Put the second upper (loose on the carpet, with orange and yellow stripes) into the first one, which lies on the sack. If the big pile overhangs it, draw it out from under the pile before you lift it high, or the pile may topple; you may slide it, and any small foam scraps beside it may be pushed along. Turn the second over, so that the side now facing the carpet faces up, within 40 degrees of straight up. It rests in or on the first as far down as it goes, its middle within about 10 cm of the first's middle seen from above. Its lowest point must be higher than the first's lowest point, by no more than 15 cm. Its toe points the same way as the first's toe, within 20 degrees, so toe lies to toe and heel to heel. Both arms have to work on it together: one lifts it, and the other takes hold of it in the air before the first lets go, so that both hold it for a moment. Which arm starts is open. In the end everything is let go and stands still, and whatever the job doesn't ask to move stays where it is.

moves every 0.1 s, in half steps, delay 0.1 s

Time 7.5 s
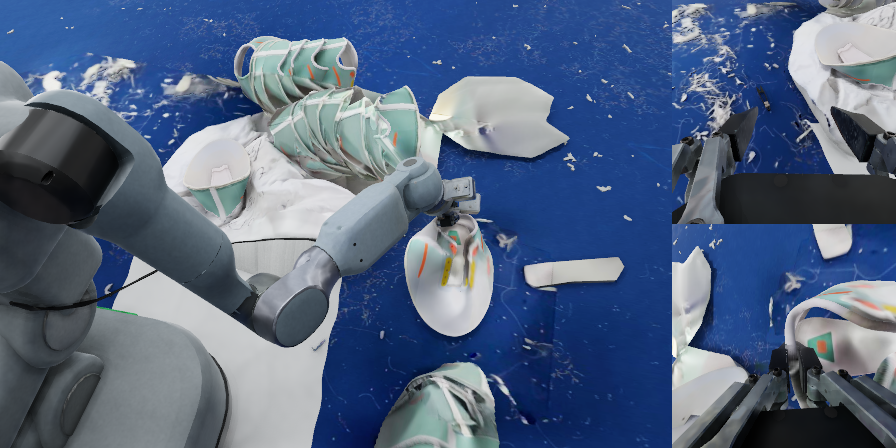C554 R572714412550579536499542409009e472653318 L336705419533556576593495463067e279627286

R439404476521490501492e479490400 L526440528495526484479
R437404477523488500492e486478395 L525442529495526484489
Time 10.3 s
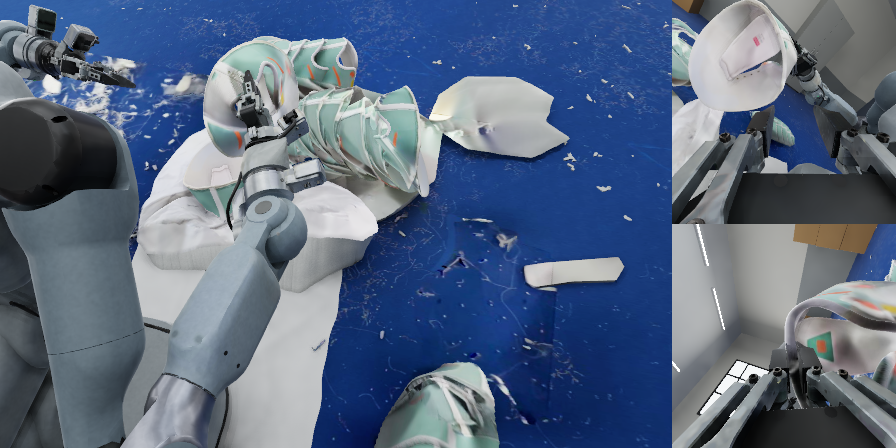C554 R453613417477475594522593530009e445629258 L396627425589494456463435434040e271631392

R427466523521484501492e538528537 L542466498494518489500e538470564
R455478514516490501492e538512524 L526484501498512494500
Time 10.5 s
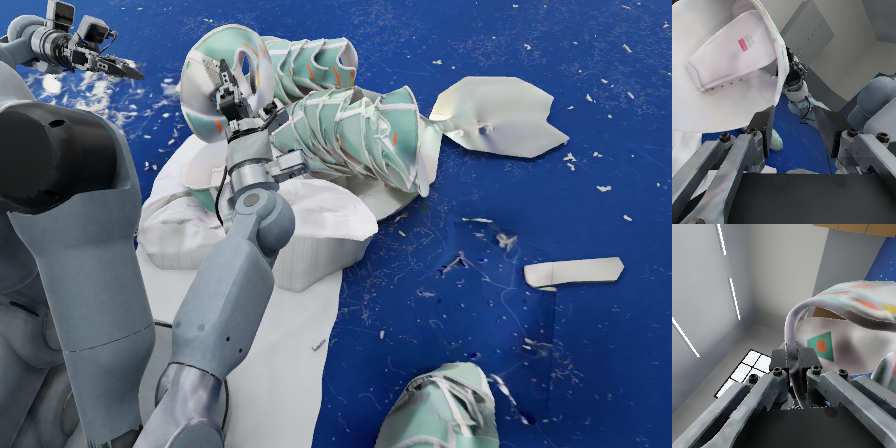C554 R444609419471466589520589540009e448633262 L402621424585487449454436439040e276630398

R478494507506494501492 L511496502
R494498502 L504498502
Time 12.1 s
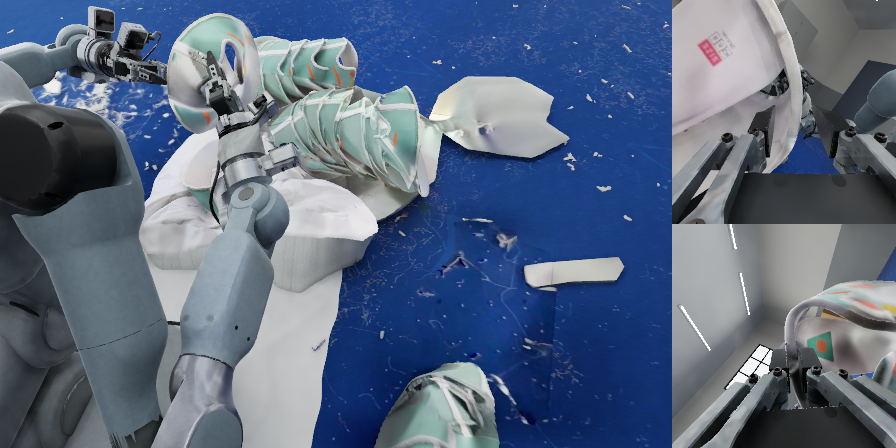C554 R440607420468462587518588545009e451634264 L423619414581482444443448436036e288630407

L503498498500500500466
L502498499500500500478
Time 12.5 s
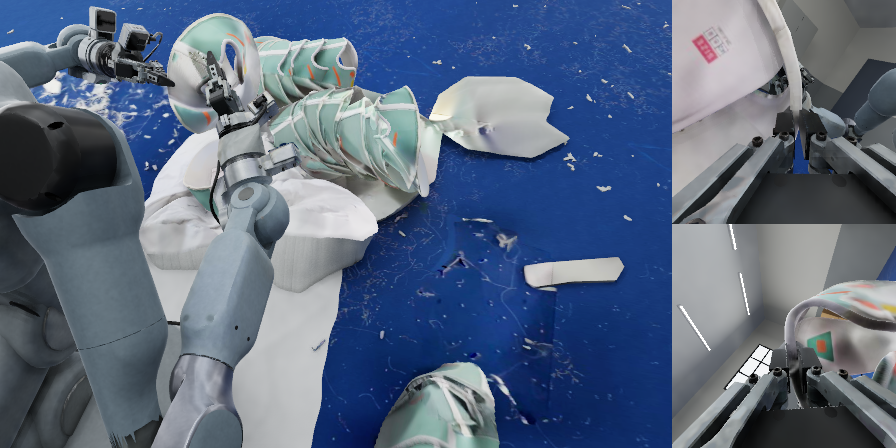C554 R440607420468462587518588545009e451634264 L424619414580482443443448436006e288629407

L502500499500500500494
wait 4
R500500500502500499524
R500500500502500499524
R501500502500500500519
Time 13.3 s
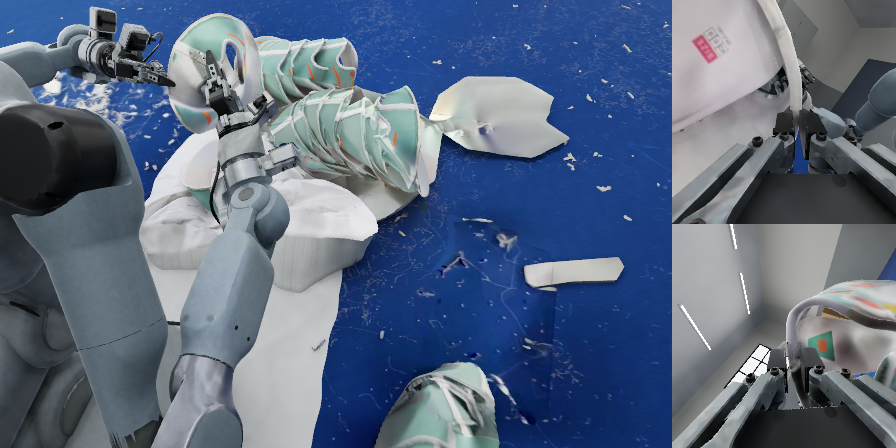C554 R440606420467462587518587545020e451634264 L424620414581482443443448436006e288629407

R501502502498500501506
hold
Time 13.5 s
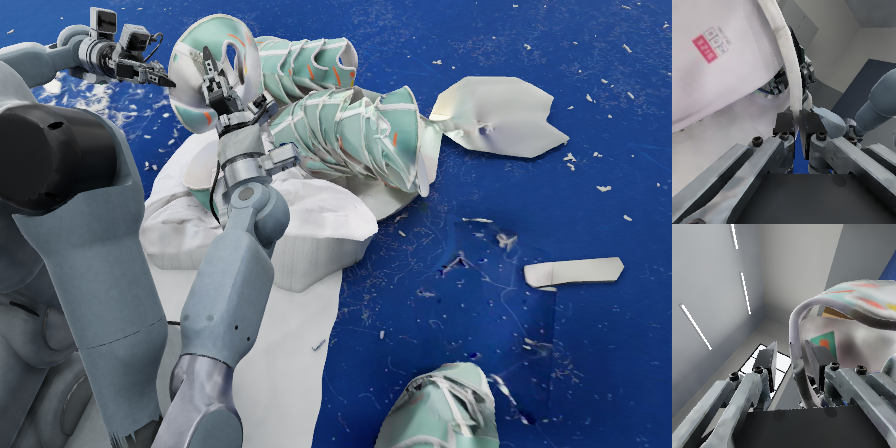C554 R440606420467462586518587545032e451634264 L424620414581482443444448436006e288629407

hold
R501504502
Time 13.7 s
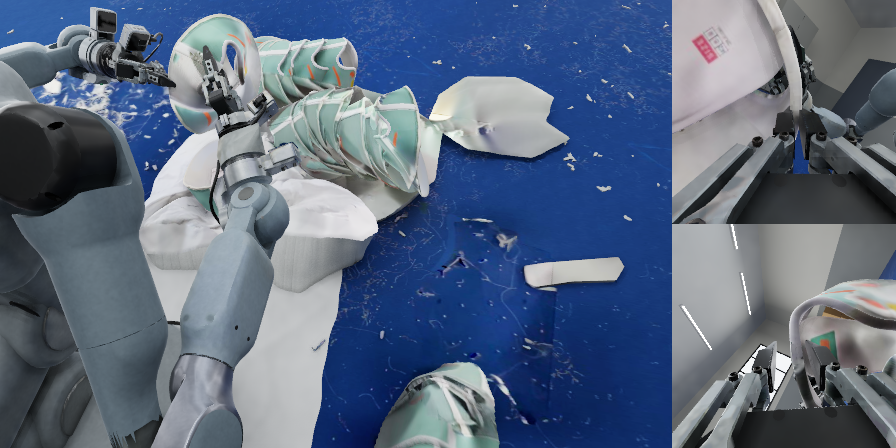C554 R440606420467462586518587545032e451634264 L424620413580482443444448436006e288629407

R508514481
R517522459
R532538430 L494512505505500504494
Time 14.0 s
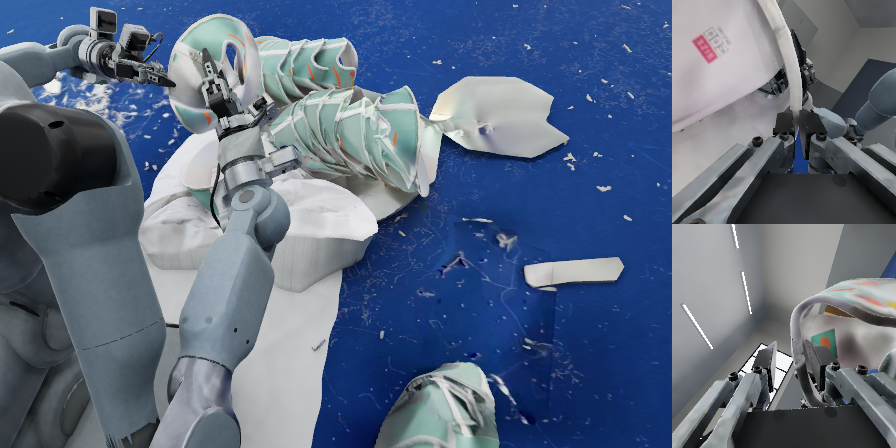C554 R440607417467461586517587546032e450632262 L424620413580482443443448436006e288629407

R539548410 L489526508508502507494
R542552413e493418448 L475560524517504515494e488460524
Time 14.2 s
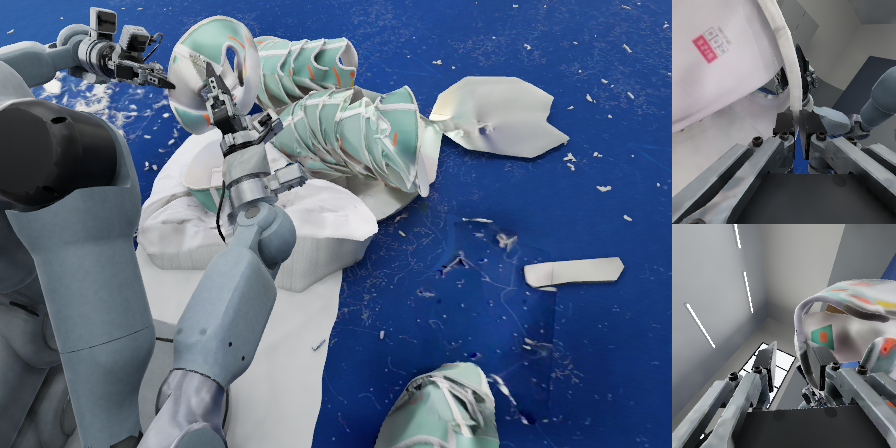C554 R443610409467461586517587547032e448626257 L423621413580485442444449435006e288628408

R539548423e504424459 L465590537524506525494e487448530
R524536446 L458602544527504529494
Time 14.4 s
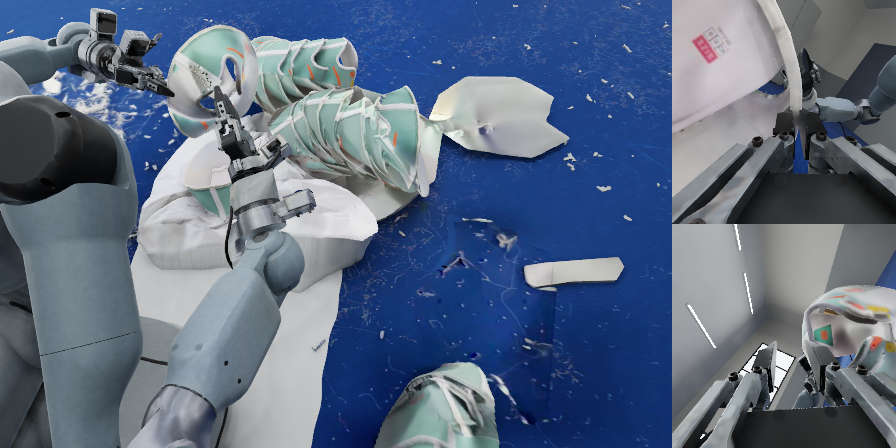C554 R447614400467461586517587546032e447619252 L420628415579494439445450433006e287625410

R519526468 L460598543526504528494
R509512486 L458596544526506528494
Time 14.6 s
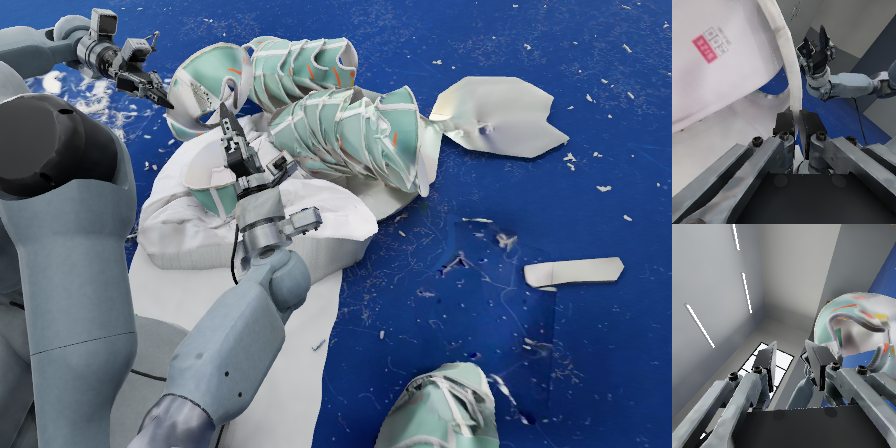C554 R449617396467462586517587545032e447615250 L416639418578508438448452429006e287620413

R506508495e515484496 L461594547525506526494
R503502498e519486498 L464592552525506526494
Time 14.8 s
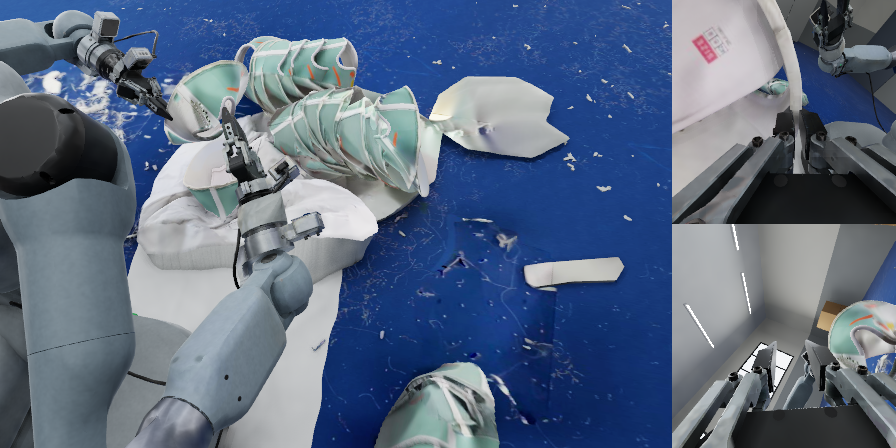C554 R449618395467462587518587545032e447613249 L412649422575522437451454426006e287617415

R499504498 L464592552525506526494
L465588559527506525494e523462527
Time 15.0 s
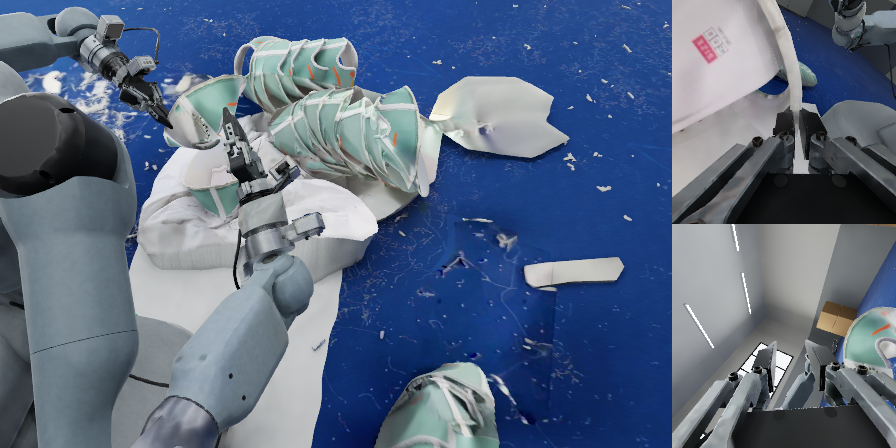C554 R450618394467462587518588545032e449612249 L408659427570535438453456423006e289614417

L464588562525506526494e529462528
L465590569525506526494
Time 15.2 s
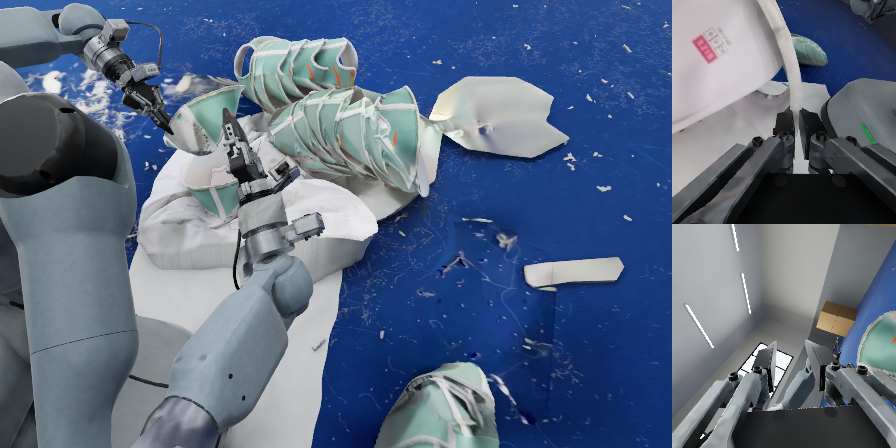C554 R450618394467462587518588545032e449612249 L405668432565547440455460420006e292611420

L465588572525504526494
Re513492500 L467586573524504525494
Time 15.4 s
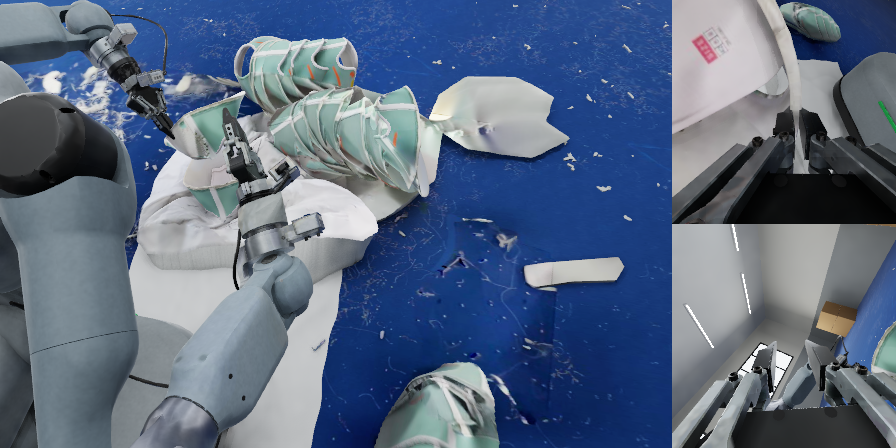C554 R449618394468462587518588545032e449612249 L402677439558558443456463418006e296608422

Re513492500 L470584573523504523494
L473586563521504521494e551486517
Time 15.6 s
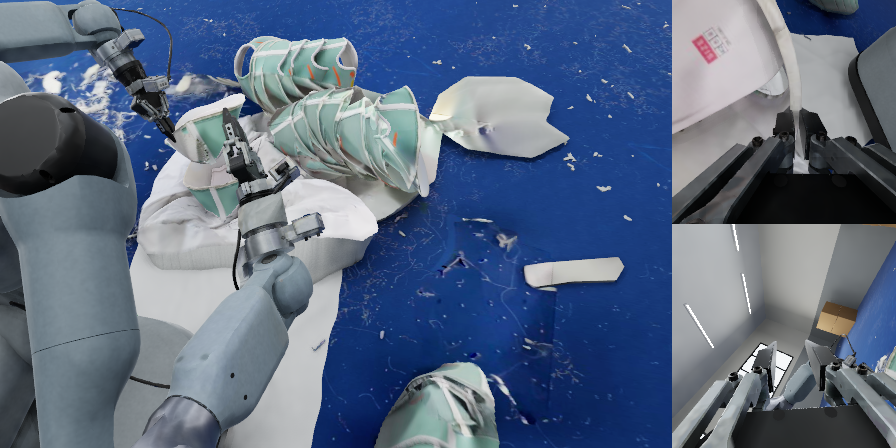C554 R449618394468462587518587545032e450611249 L399686445551567447457466416006e300607424

L474586555520502520494e548492514
L476586541515502516494
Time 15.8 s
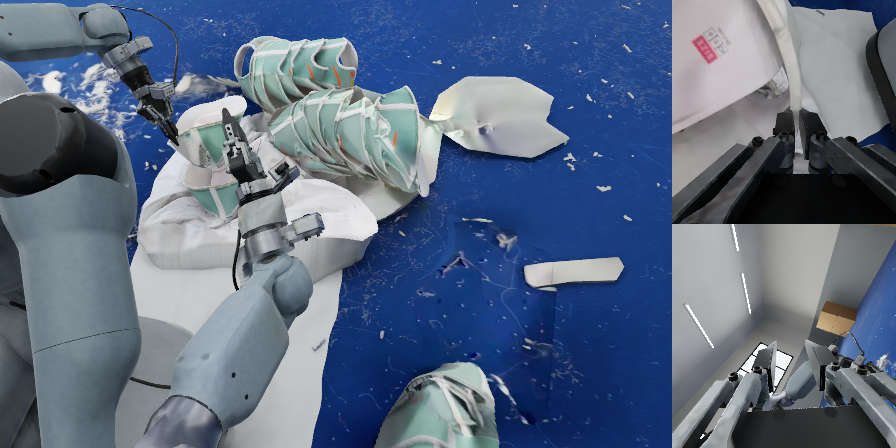C554 R449618394467462587518588545032e450611249 L397695451546575451458470414006e306607426

L483586531512502513494
L488592517508500511494
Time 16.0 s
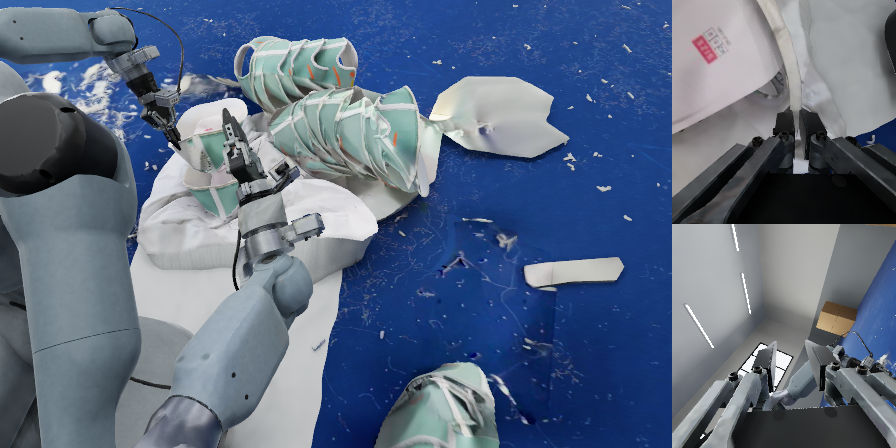C554 R449618394467462587518588545032e450611249 L395703455541579455458472413006e310607426

L491590504506500508494
L494584495
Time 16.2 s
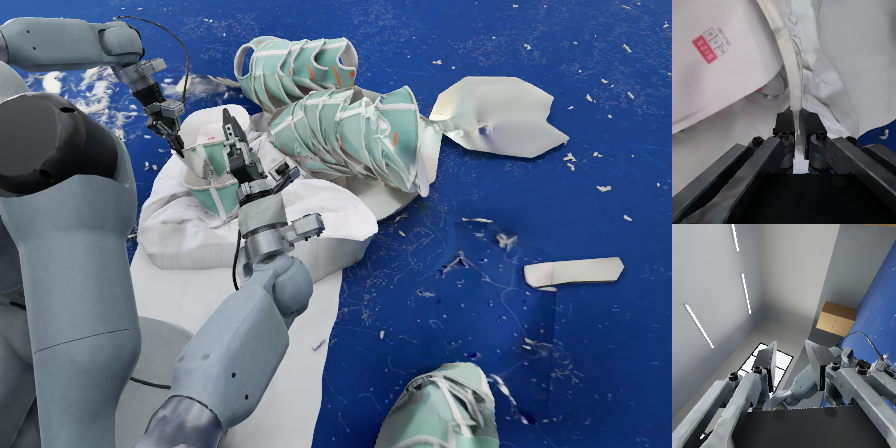C554 R449618394468462587518588545032e450611249 L395712456538582457458474413006e314611425

L498578487
L499564488
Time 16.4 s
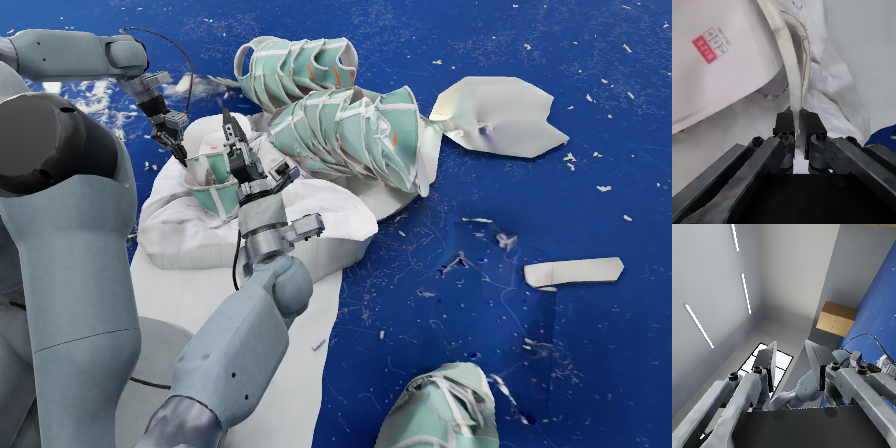C554 R449618394468462587518588545032e450611249 L395720455537583458459474413006e318614424

L497552490
L496536498
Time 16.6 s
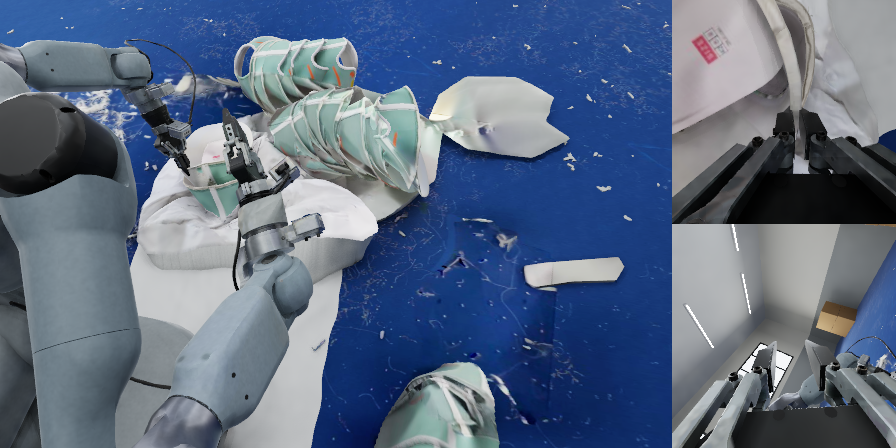C554 R449618394468462587518588545032e450611249 L395726453537582458459474413006e320617423

L496524498
L497512502
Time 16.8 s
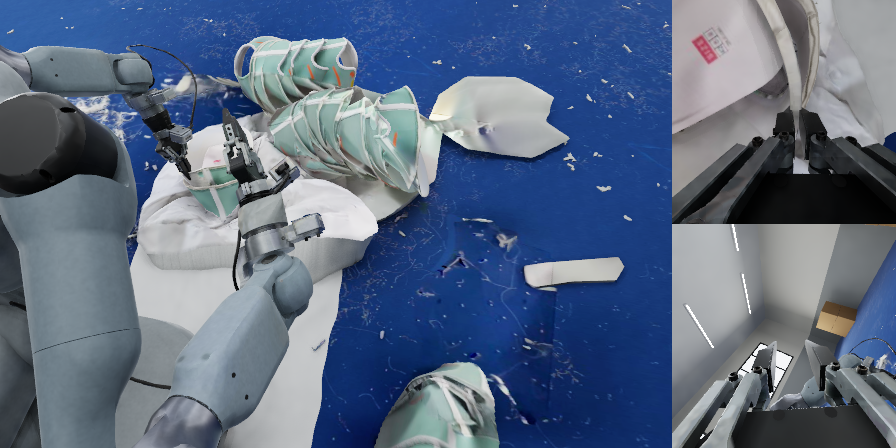C554 R449618394468462587518588545032e450611249 L395729452537583458459474413006e322619422

L497506502
L497504502
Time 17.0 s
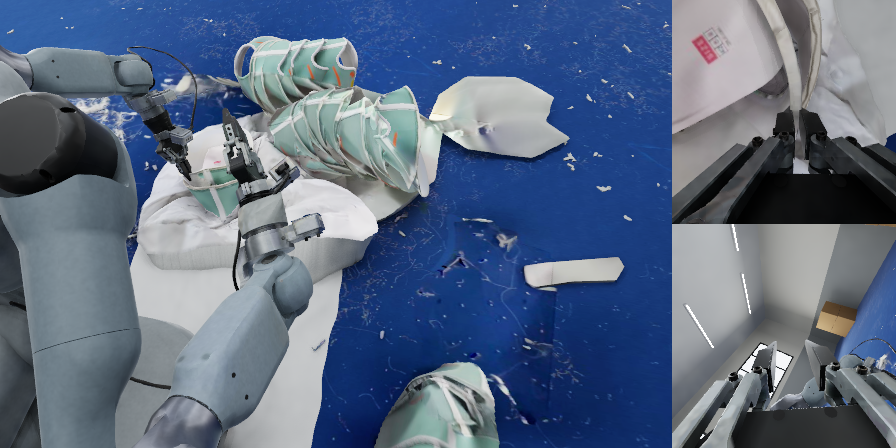C554 R449618394468462587518588545032e450611249 L395729452537583458459474413006e322619422

L497504502
L497504502
L497504502
L497504502
L497504502
hold
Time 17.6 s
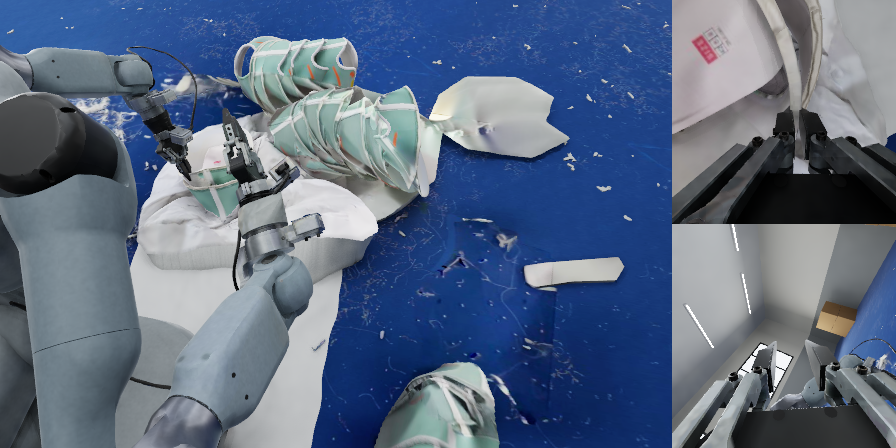C554 R449618394468462587518588545032e450611249 L395729453537583458459474413006e322619422

hold
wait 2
L500500500500500500520
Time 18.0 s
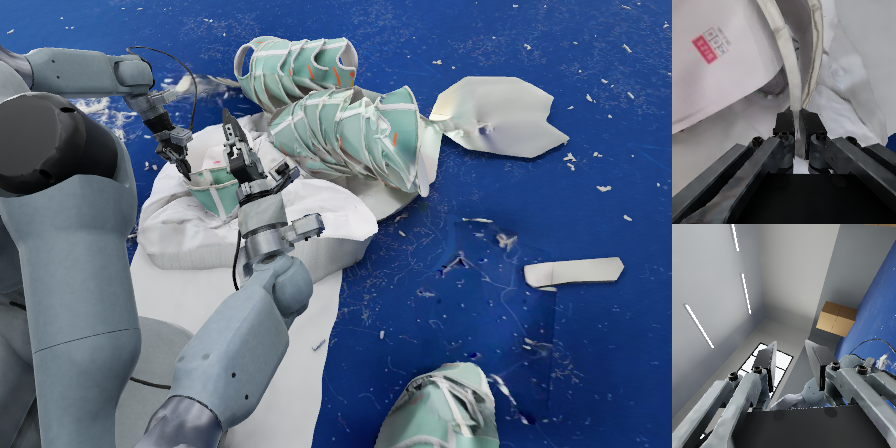C554 R449618394468462587518588545032e450611249 L395730453537583458459474412006e322619422

L500500500500500500520
L500500500500500500516
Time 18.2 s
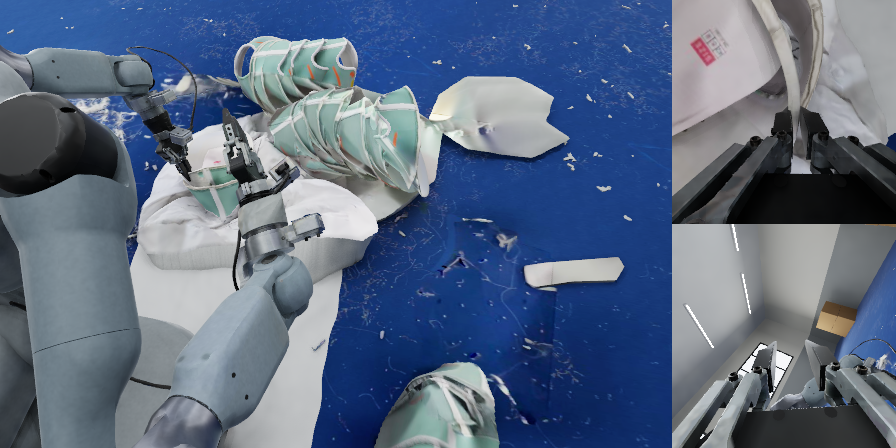C554 R449618394468462587518588545032e450611249 L395730453537583458459474412014e322619422

L500500500500500500505
hold
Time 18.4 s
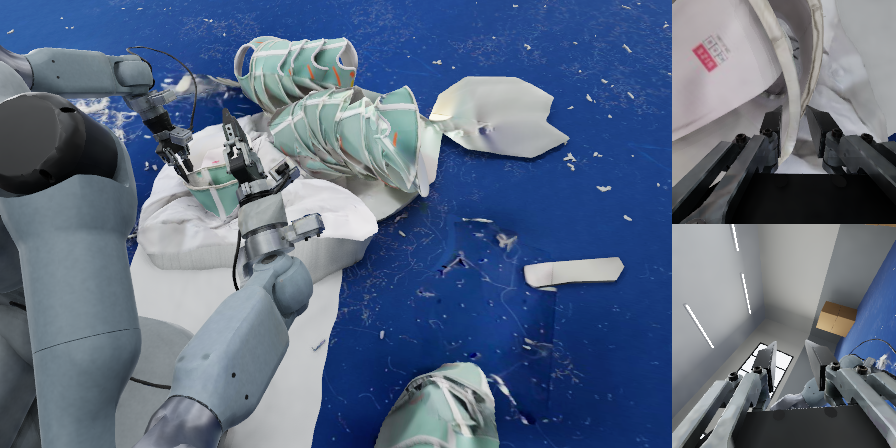C554 R449618394468462587518588545032e450611249 L395730453537583458459474412024e322619422

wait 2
L494488505
L490476510
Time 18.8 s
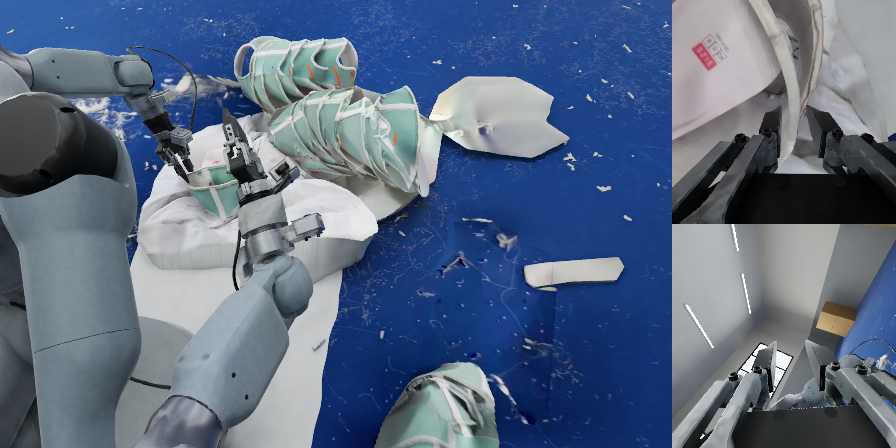C554 R449618394468462587518588545032e450611249 L395730453537583458459474413024e322619422

L481452522
L477434530
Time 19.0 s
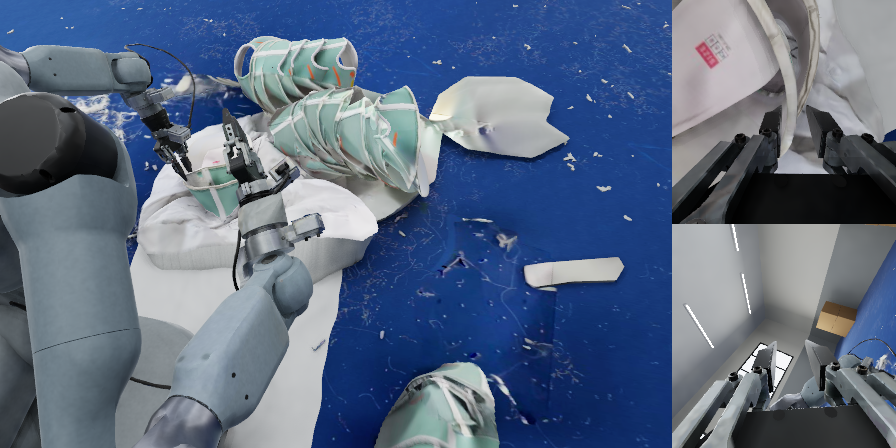C554 R449618394468462587518588545032e450611249 L393727454537583458459474413024e320618423

L477420533
L479414531
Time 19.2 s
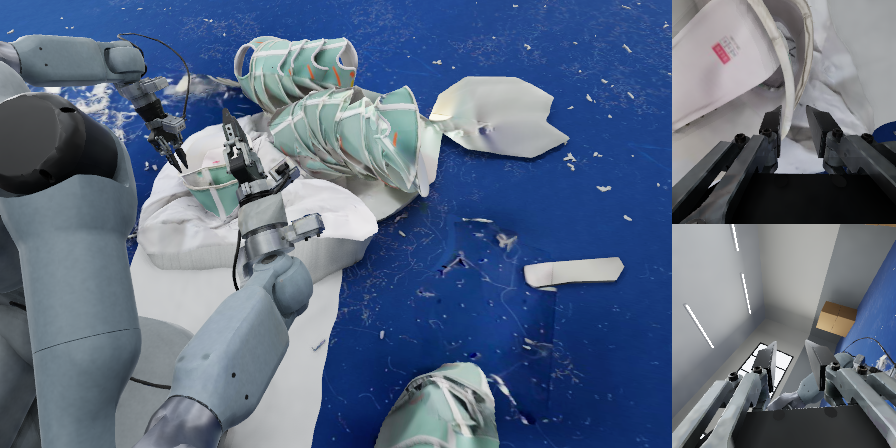C554 R449618394468462587518588545032e450611249 L390720457537583458459473413024e317614424

L482406529
L482402529
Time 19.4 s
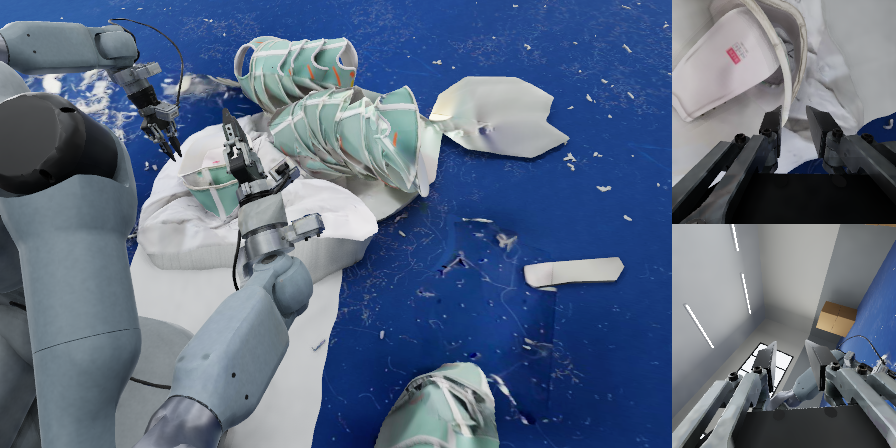C554 R449618394468462587518588545032e450611249 L388712459537583458459473413024e313609426

L487426522
L491452514
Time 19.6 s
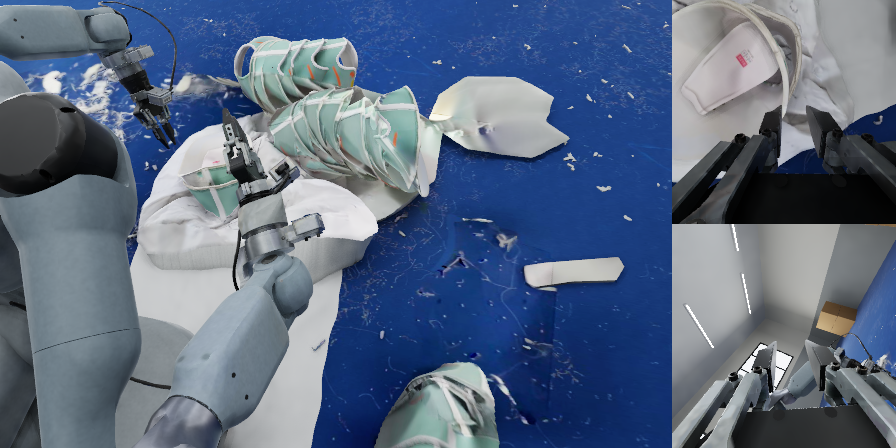C554 R449618394468462587518588545032e450611249 L386703462537583458459474413024e310605427

L497478502
L500488503
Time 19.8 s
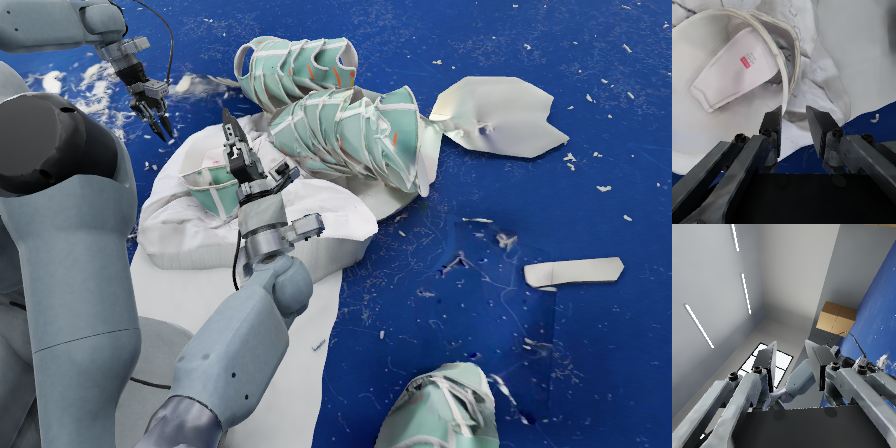C554 R449618394468462587518588545032e450611249 L385700463537583458459474413024e308603427

L501494502
L501494502
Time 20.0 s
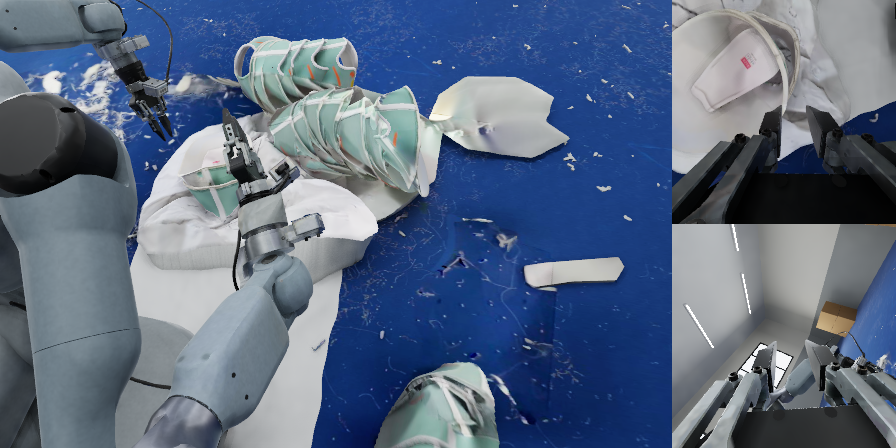C554 R449618394468462587518588545032e450611249 L385699463537583458459474413024e308603427

L501494502
L501494502
L501494502
L501496502
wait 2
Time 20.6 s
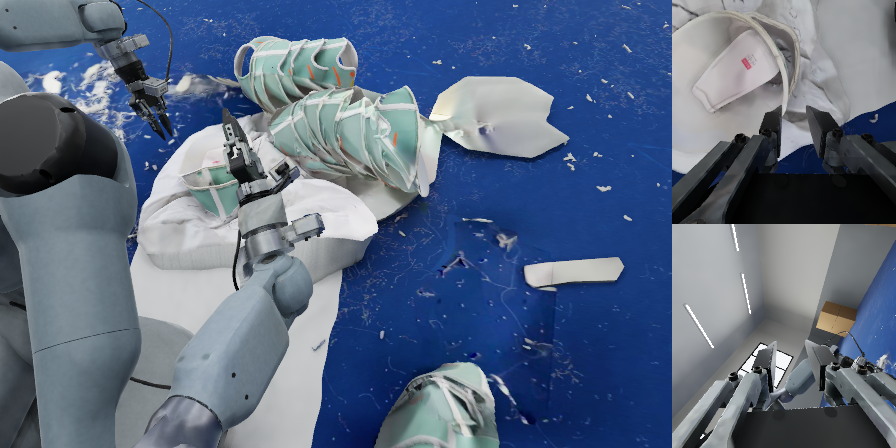C554 R449618394468462587518588545032e450611249 L385699463537583458459474413024e308603427

hold
hold
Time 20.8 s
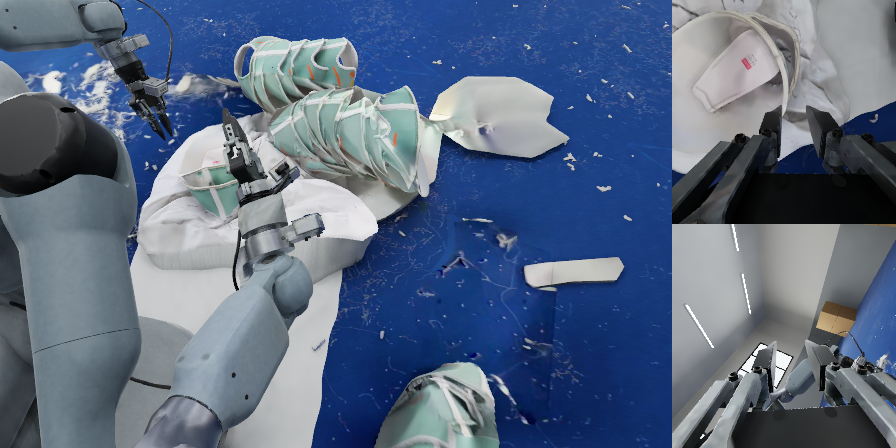C554 R449618394468462587518588545032e450611249 L385699463537583458459474413024e308603427

hold
hold
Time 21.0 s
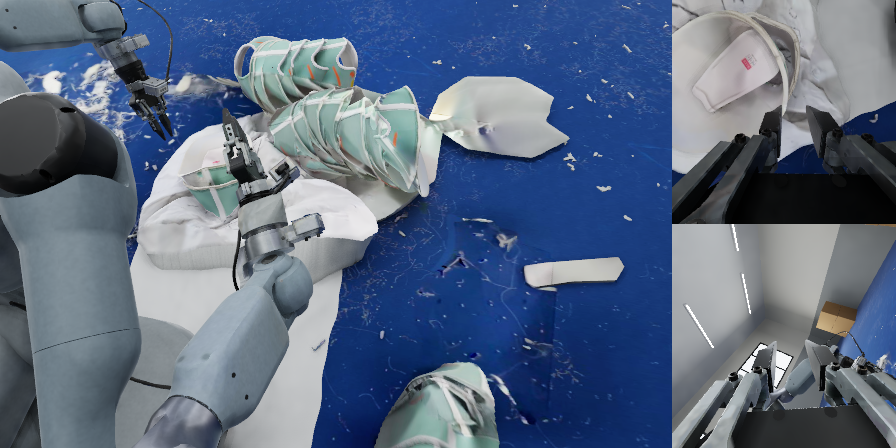C554 R449618394468462587518588545032e450611249 L385699463537583458459474413024e308603427

hold
hold
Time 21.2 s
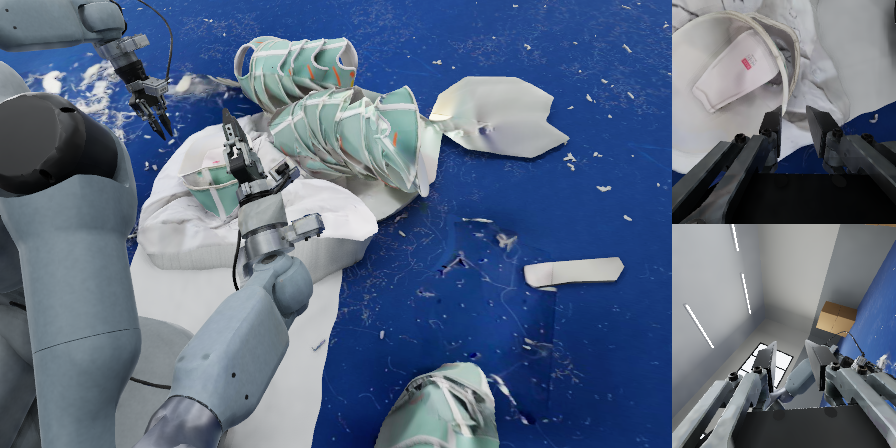C554 R449618394468462587518588545032e450611249 L385699463537583458459474413024e308603427

hold
hold
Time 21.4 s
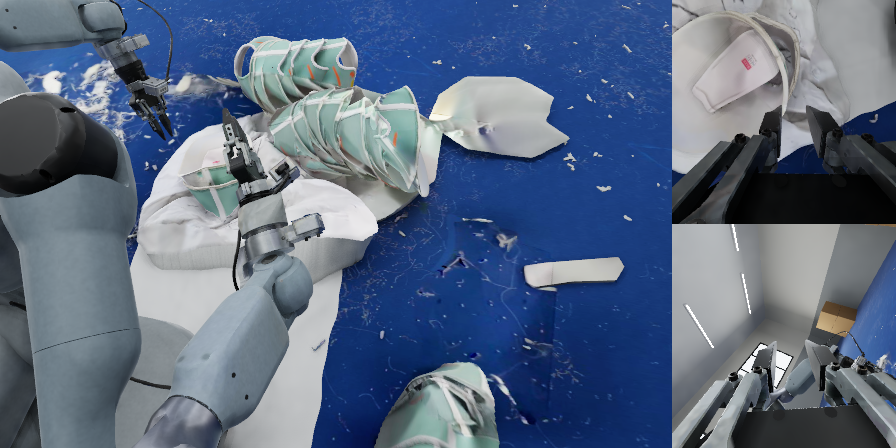C554 R449618394468462587518588545032e450611249 L385699463537583458459474413024e308603427

hold
hold
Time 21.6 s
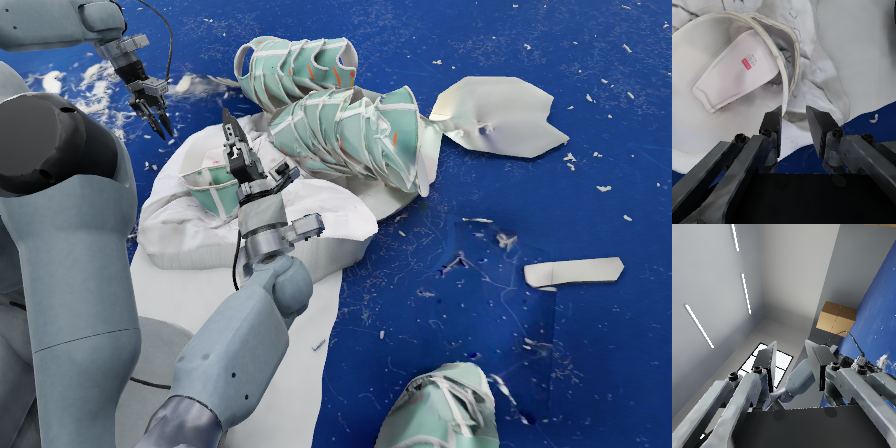C554 R449618394468462587518588545032e450611249 L385699463537583458459474413024e308603427

done
